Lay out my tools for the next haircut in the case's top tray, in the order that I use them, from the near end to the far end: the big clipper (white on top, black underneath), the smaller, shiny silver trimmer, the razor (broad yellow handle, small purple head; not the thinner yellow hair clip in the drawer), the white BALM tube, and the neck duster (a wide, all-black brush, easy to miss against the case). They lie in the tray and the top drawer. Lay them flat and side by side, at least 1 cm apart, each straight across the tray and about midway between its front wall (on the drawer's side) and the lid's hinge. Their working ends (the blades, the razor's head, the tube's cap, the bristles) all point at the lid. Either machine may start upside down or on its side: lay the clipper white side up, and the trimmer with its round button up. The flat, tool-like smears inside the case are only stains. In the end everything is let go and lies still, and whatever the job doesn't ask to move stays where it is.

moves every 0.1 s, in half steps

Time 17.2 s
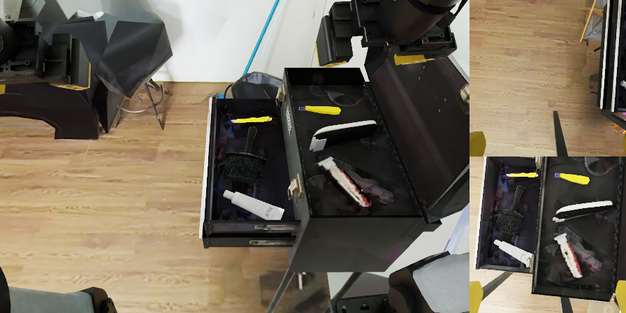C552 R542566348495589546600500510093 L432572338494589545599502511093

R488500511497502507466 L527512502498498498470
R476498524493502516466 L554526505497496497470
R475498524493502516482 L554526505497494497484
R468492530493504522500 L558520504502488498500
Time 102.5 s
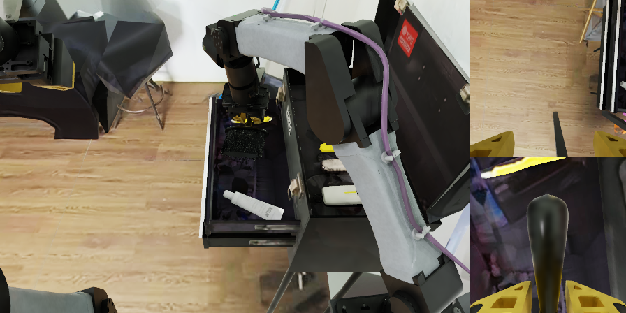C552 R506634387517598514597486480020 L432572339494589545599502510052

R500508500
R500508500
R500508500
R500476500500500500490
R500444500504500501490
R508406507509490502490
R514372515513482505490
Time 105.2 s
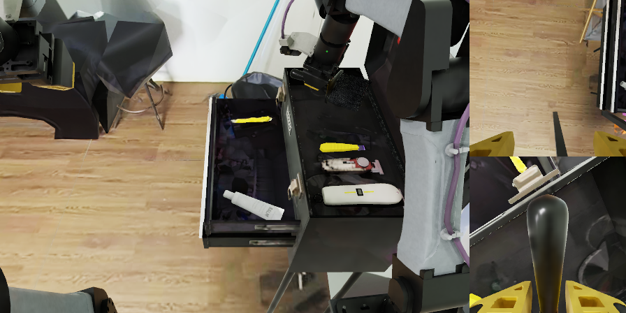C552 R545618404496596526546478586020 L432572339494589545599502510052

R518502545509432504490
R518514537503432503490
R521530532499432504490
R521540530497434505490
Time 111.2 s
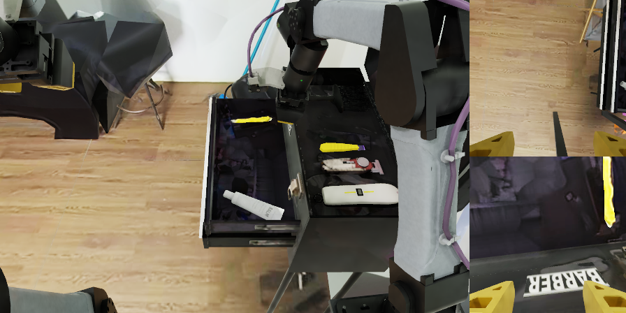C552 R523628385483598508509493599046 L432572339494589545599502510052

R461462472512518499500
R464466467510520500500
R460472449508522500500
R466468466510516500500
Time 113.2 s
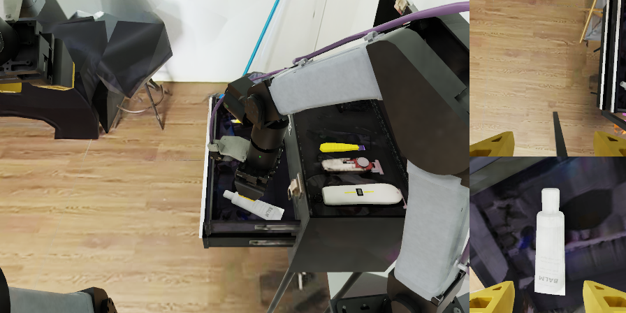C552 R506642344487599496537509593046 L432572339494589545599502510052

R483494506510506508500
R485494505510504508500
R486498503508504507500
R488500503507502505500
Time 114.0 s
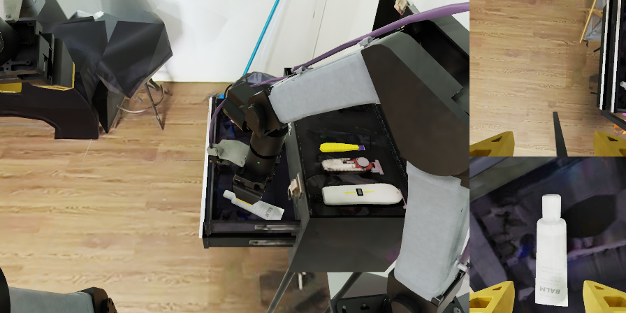C552 R505644344485599498538507592046 L432572339494589545599502510052

R493492504
R493492504
R493492504
R494492501
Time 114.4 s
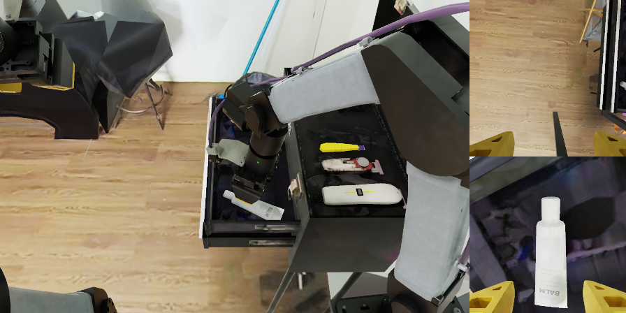C552 R504644344485599499538507592046 L432572339494589545599502510052

R496492501
R498492502
R499492504
R499490504
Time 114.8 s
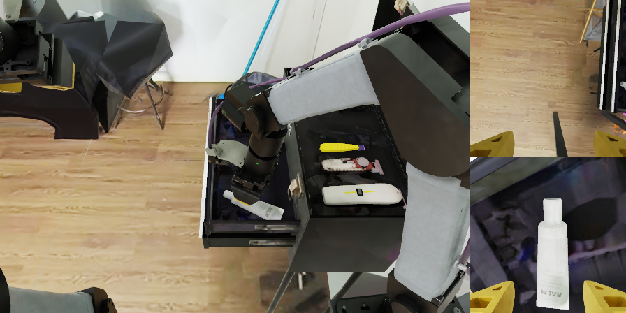C552 R504645344484599499538507592046 L432572339494589545599502510052

R499490504
R499490504
R498492502
R500494502
hold
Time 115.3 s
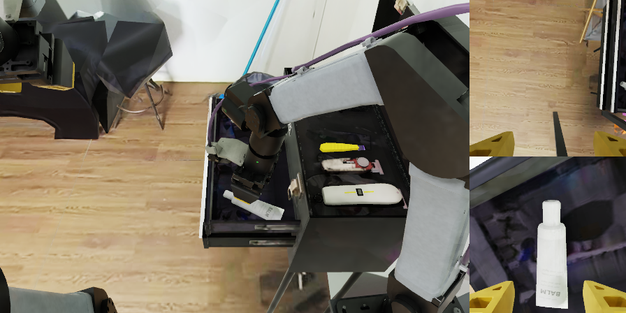C552 R504643344484599500538506592046 L432572339494589545599502510052

hold
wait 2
R497526503
R491550506
R491568506
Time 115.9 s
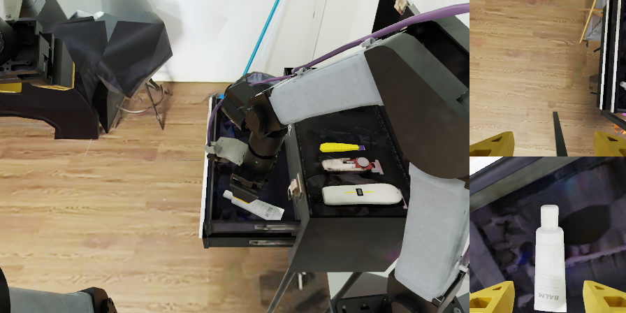C552 R503645345482598502538505592046 L432572339494589545599502510052

R494582501
R501578496495502495500
R503566495
R503552497
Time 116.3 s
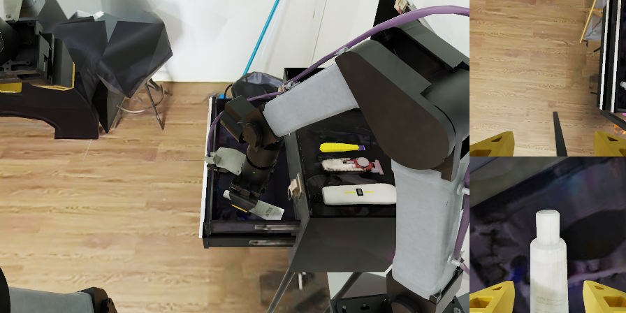C552 R502652345483598501539506592046 L432572339494589545599502510052

R505546495
R507540494
R507536492
R507532494
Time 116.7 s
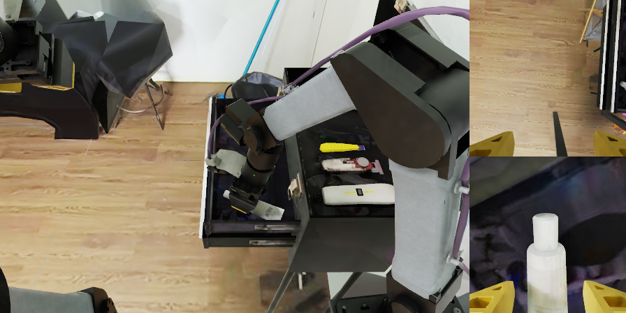C552 R502654345482598502539505592046 L432572339494589545599502510052

R508532492495500495500
R508532490495500495500
R508532490495500495500
R508526492495500495495
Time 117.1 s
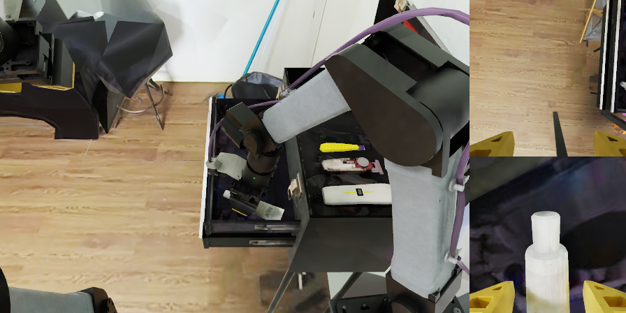C552 R503657344483599501539506592045 L432572339494589545599502510052

R505514495497500497495
R500504500500500498492
R500500502502500500492
R500500502502500500492
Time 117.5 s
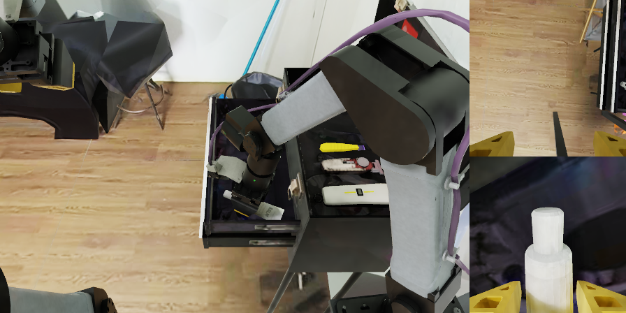C552 R503658344484599500539506592035 L432572339494589545599502510052

R500500502500500500492
R502500500500500498492
R502500500500500498492
R502500500500500498492
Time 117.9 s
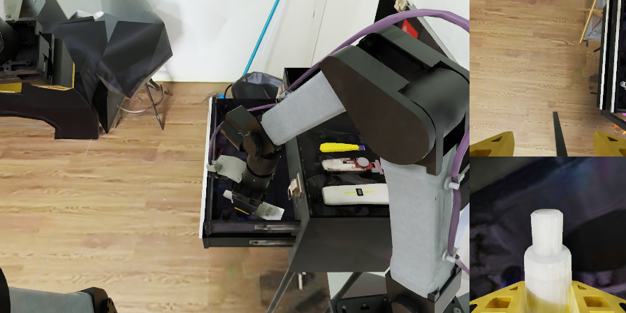C552 R503658344484599500539506592024 L432572339494589545599502510052

R502500500500500500492
R502500500500500500492
R502500500500500500495
R502500498500500500495
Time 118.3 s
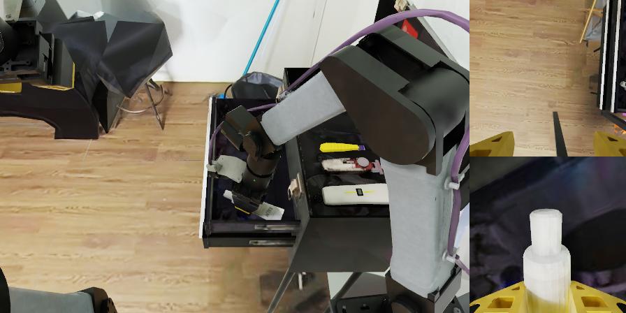C552 R503658344484599501539506592023 L432572339494589545599502510052

R500484498500502500506
R498470498
R487438505500510500500
R476406511500516500500
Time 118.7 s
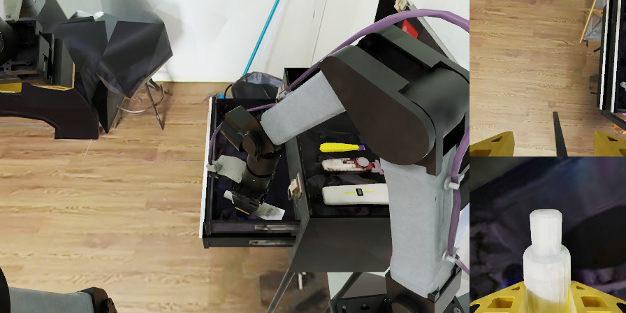C552 R503657344485599499541507591023 L432572339494589545599502510052

R469378519502530502500
R469362525505540505500
R480368521505548503500
R493380514500552500500
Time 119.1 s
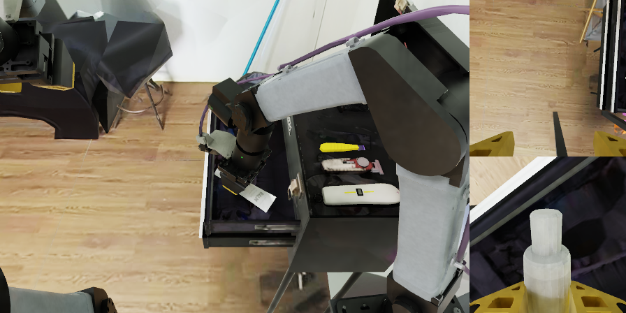C552 R497641348484599504556506583023 L432572339494589545599502510052

R498392509500554498500
R500394508500552500500
R501414506502538502500
R503434503502524502500
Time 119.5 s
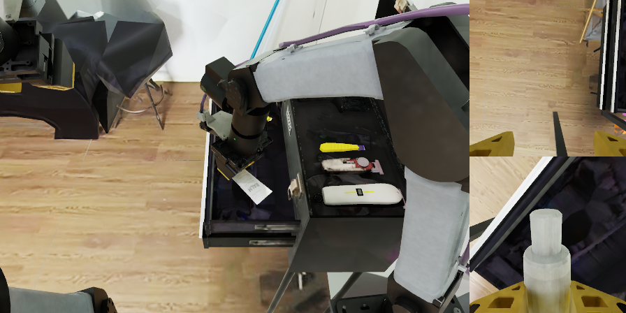C552 R497632349486599505573506569023 L432572339494589545599502510052

R502452502502514502500
R500458502505506503500
R497458507507504505500
R496456509507502505500
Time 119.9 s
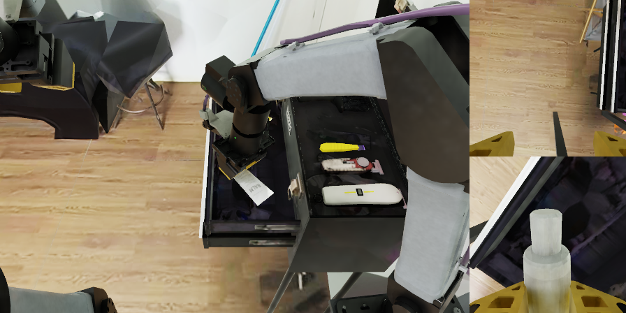C552 R498631348488599505575506565023 L432572339494589545599502510052

R494460510507500505500
R493470508505500505500
R498488502
hold
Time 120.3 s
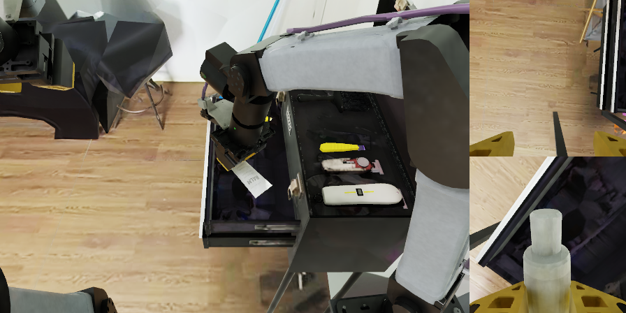C552 R497626349486599508575506565023 L432572339494589545599502510052

R502504498
R500504498
R500504500
R500504500
R500504500
hold
R500504500
R500504500
hold
R505474503500504500500
R509442504500508500500
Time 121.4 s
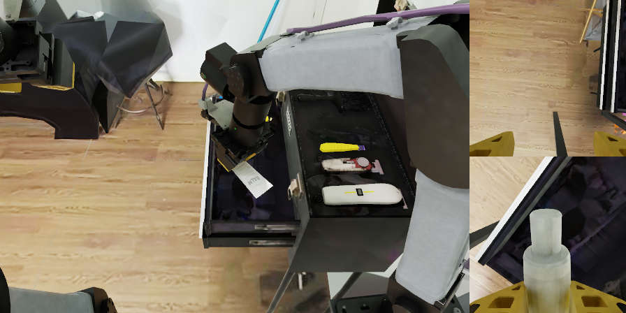C552 R497626349486599507576506565023 L432572339494589545599502510052

R524436515500524500500
R540438526502540502500
R557460528500552500500
R568478532500558498500
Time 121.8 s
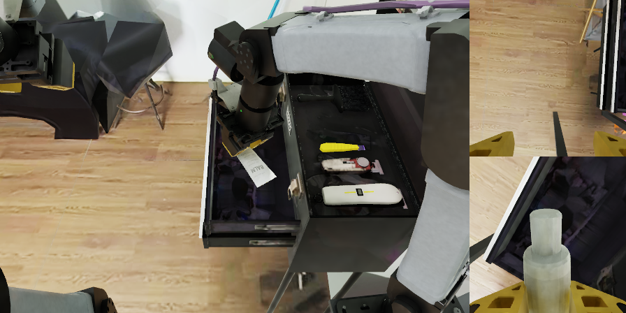C552 R501618352486599510585507552023 L432572339494589545599502510052

R565488535500560498500
R564494533502560498500
R564496531502562498500
R568498528501562496500
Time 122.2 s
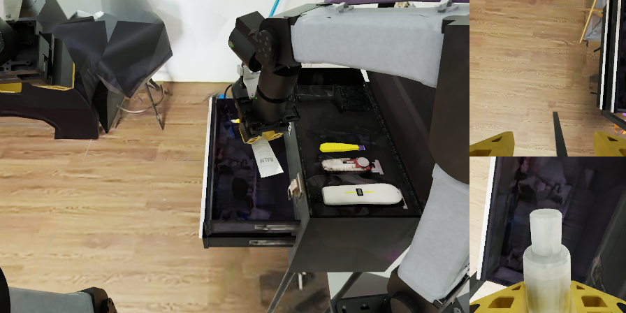C552 R509617358490599513596507526023 L432572339494589545599502510052

R568500528500562498500
R568502528500562498500
R570504528499562496500
R570504528501562496500
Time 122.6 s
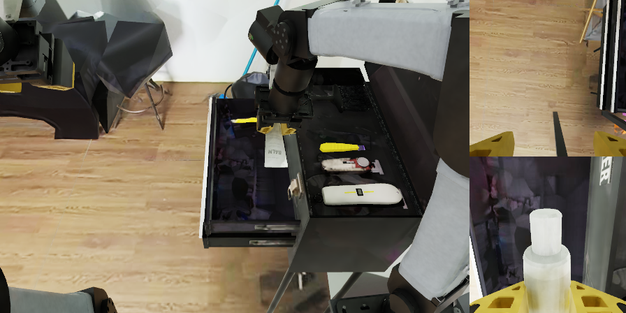C552 R518617363494599515600507497023 L432572339494589545599502510052

R568504528499562496500
R568504528499562496500
R568506530499562496500
R568506530499562496500
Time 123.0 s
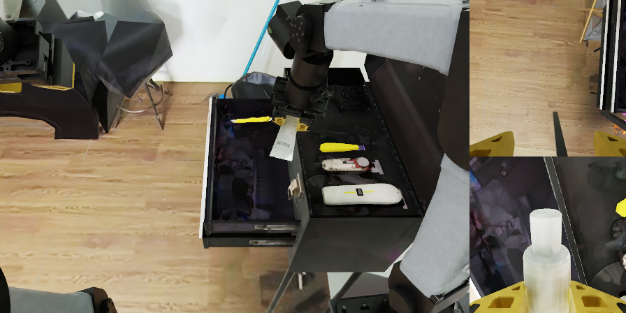C552 R527617367498599516595507468023 L432572339494589545599502510052

R566506533499560494500
R565508537499560494500
R565512537497562495500
R567516535495562495500
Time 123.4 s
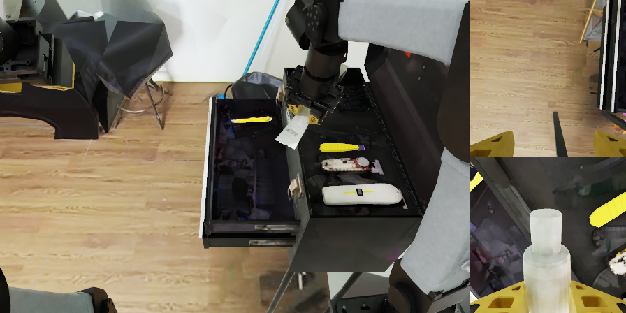C552 R535616372502598518582509443023 L432572339494589545599502510052

R568518530494562493500
R568516530494562493500
R568516528494562493500
R568518528493562495500
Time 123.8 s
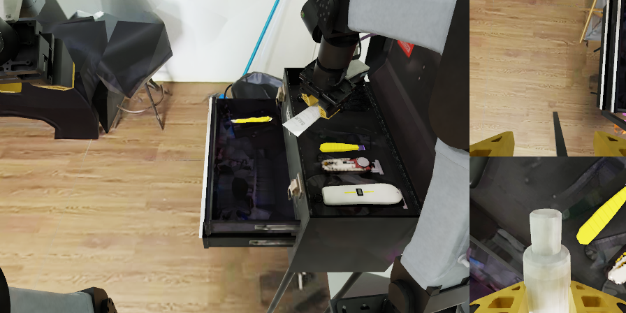C552 R543617378507598516562509422023 L432572339494589545599502510052

R569518526492562493500
R569520526492562493500
R569520524492562493500
R570520522490562494500
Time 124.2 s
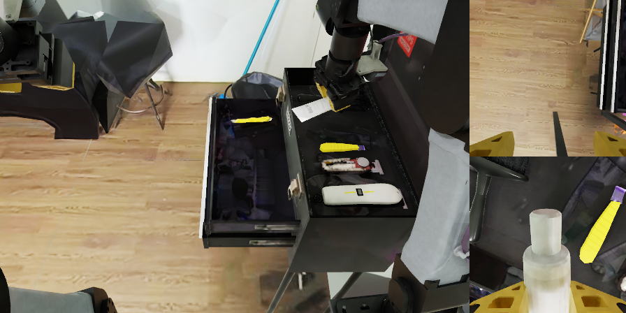C552 R551617384510599514536509407023 L432572339494589545599502510052

R572532519490562494500
R572544519490562494500
R559570510489550494500
R544582503489538494500
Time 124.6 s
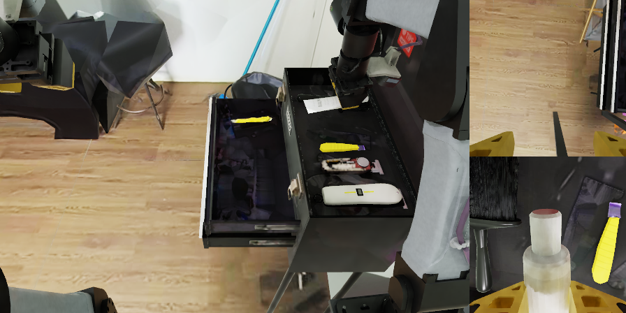C552 R559621387513599509511507401023 L432572339494589545599502510052

R533584501490526494500
R525576503494518493500
R525572501496514493500
R522568499496510493500
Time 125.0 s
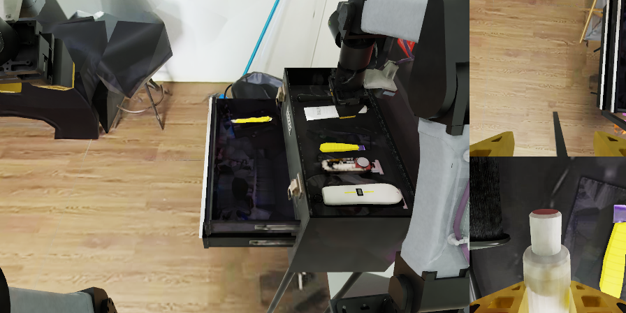C552 R560629388513599507503506400023 L432572339494589545599502510052

R522562499497508495500
R520558500495506495500
R520554498494504493500
R520554496494504493500
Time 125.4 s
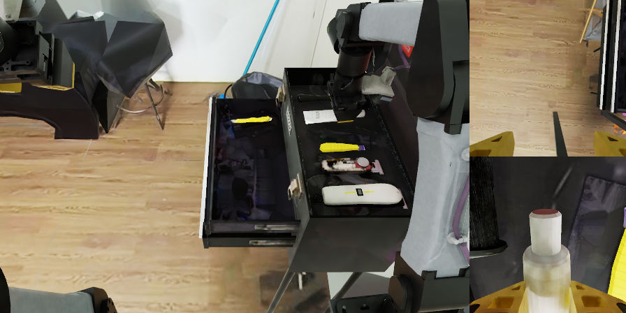C552 R561632388513599508503507400023 L432572339494589545599502510052

R519554494492504493500
R519554494492504493500
R519550494492504493500
R521544491492504493500
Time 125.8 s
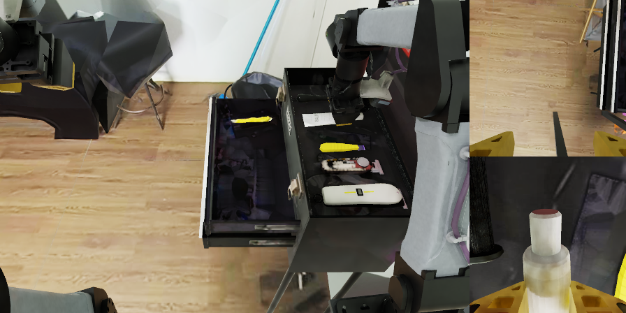C552 R561635389513599507503507400023 L432572339494589545599502510052

R520540489492504493500
R520538489492504493500
R520538488492504493500
R520536489492504493500
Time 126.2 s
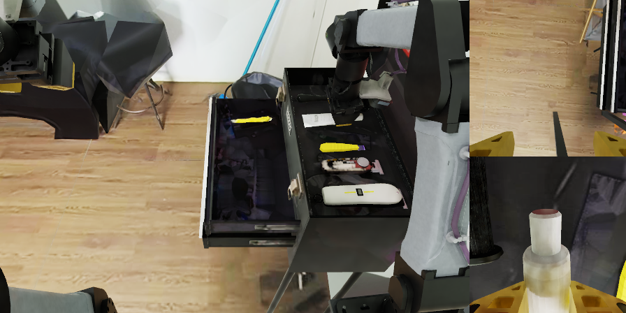C552 R561635389513599508503507400023 L432572339494589545599502510052

R520536489492504493500
R516530490495504495500
R513520493497504497500
R506506499
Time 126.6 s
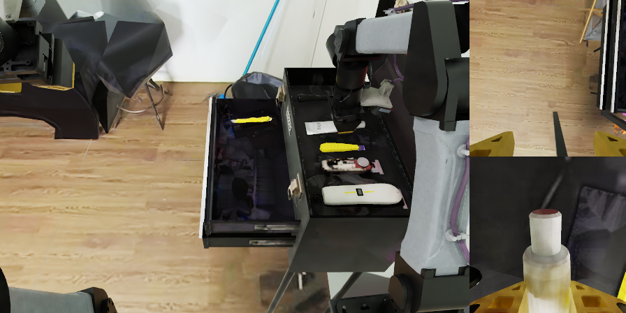C552 R563640387516599504501504400023 L432572339494589545599502510052

R501498504
hold
hold
hold
R498498502500498500520
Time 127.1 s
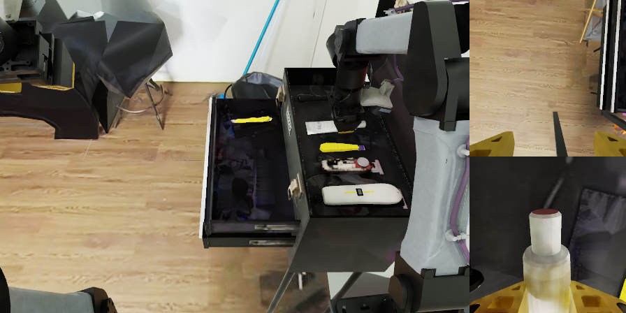C552 R563640387516599505500505400026 L432572339494589545599502510052

R498498500500498500520
R498498500500498500513
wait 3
R500484498
R499468496
R487440495
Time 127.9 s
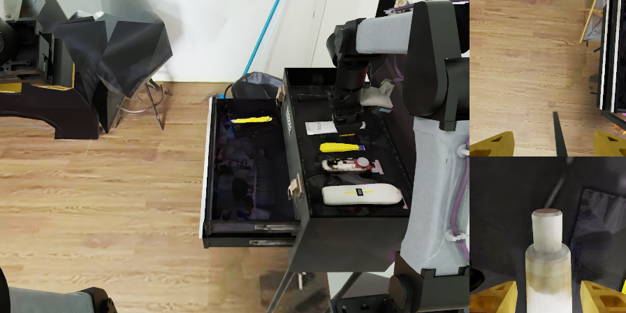C552 R563639387516599505500505400042 L432572339494589545599502510052

R476412495
R451388492
R430374487
R424362480504500501500
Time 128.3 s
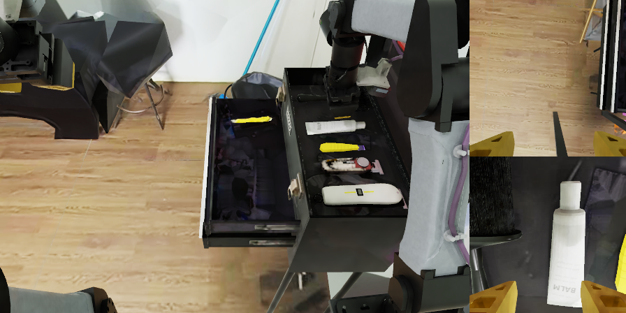C552 R556626391516598508502508400042 L432572339494589545599502510052

R435358473507502503500
R462354467513506503540
R479342470521506504540
R489332470532504505532
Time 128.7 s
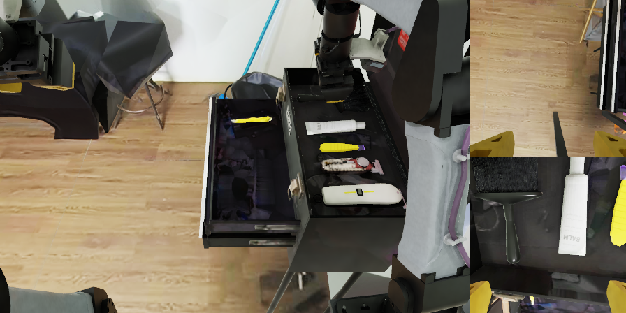C552 R549609391514598516501516401084 L432572339494589545599502510052

R492328473538502504512
R495342477536502505507
R496358482534502505500
R496404482523502503500
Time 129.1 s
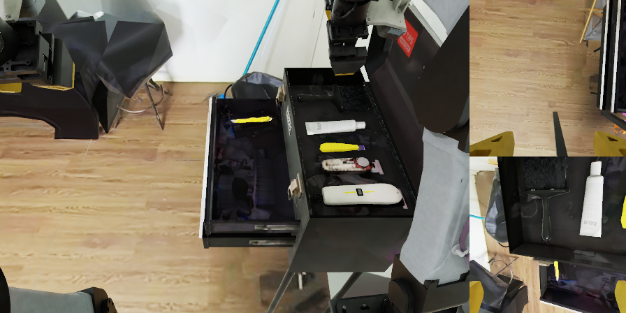C552 R549588391513593534500534406092 L432572339494589545599502510052

R497442478513500501500
R495462479507500503500
R494468481
R494470481
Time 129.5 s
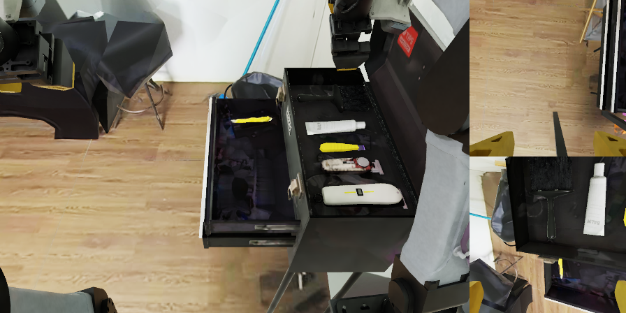C552 R549586391513593535499536407092 L432572339494589545599502510052

R494468481
R494470483
R497478486
R499492494
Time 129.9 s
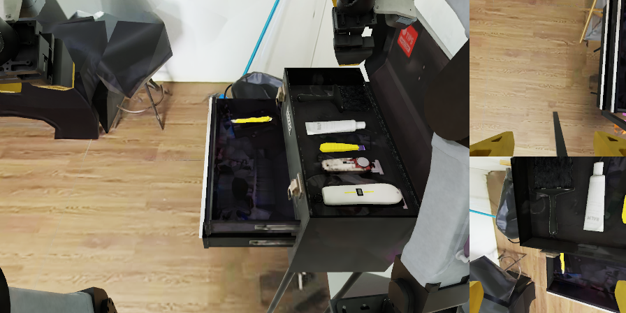C552 R549582389512592538499538408092 L432572339494589545599502510052

hold
R498508502
R498508502
R498508502
R498508502
R498508502
R498508502
R498508502
R498508502
R498508500
R498508500
R498508500
R498508500
R500506500
R498506500
R498506500
R498506500
R498506500
R498504502
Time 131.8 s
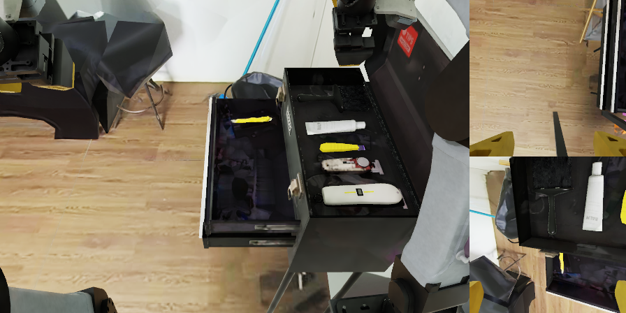C552 R549582388512592538499538407092 L432572339494589545599502510052

hold
hold
hold
hold
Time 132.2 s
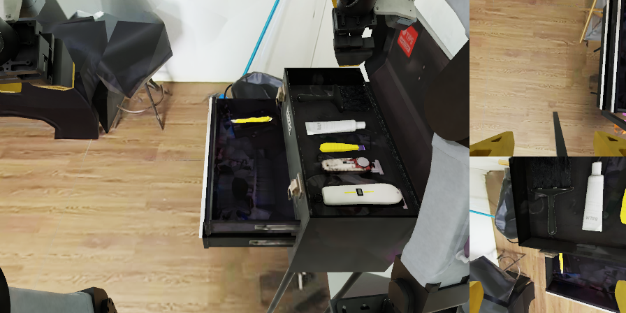C552 R549582388512592537499538407092 L432572339494589545599502510052

done
